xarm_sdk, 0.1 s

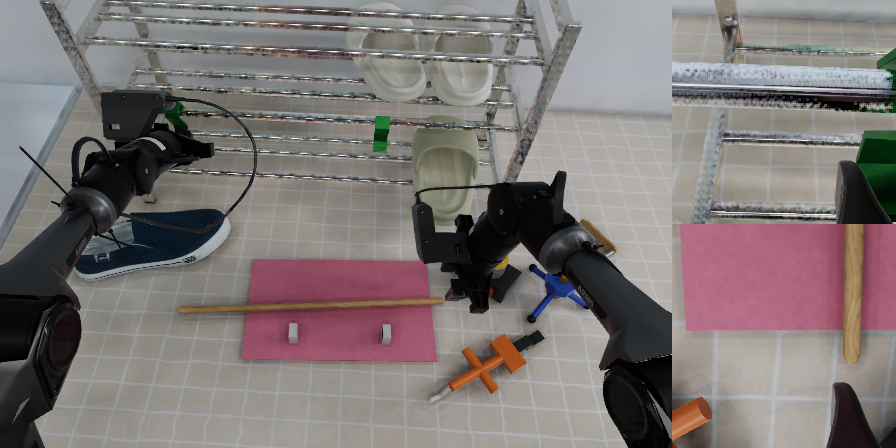R 406 -133 75, 8 19 -98, 99 12 11, 40. L 584 312 161, 81 1 -58, 2 -100 1, 22. Camera 10 11 764, 58 5 -81, 8 -100 0
right.set_servo_cartesian([406.3, -132.7, 74.9, 173.7, -10.2, 97.9])
right.set_gripper_position(342)
left.set_servo_cartesian([584.5, 312.4, 161.0, 179.0, -54.6, 2.2])
left.set_gripper_position(185)

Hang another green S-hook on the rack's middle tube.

right.set_servo_cartesian([406.3, -132.7, 75.0, 173.7, -10.2, 97.9])
right.set_gripper_position(345)
left.set_servo_cartesian([584.7, 311.7, 160.5, 178.7, -55.0, 3.1])
left.set_gripper_position(391)
